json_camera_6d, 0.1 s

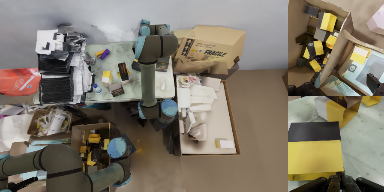R -63 -338 1349, -25 79 56, -88 -43 20, 2. L -681 517 898, 16 20 97, -88 48 5, 87. Camera 1186, 0 -34 -94
{"right": {"position": [-0.063, -0.338, 1.349], "rotation": [-0.398, 0.444, -0.803, -0.882, -0.425, 0.202], "gripper": 0.002}, "left": {"position": [-0.681, 0.517, 0.898], "rotation": [0.450, 0.857, -0.253, -0.878, 0.476, 0.051], "gripper": 0.087}}

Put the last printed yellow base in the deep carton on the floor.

{"right": {"position": [-0.063, -0.338, 1.349], "rotation": [-0.398, 0.445, -0.802, -0.882, -0.426, 0.201], "gripper": 0.000}, "left": {"position": [-0.681, 0.517, 0.898], "rotation": [0.450, 0.857, -0.253, -0.878, 0.476, 0.051], "gripper": 0.088}}
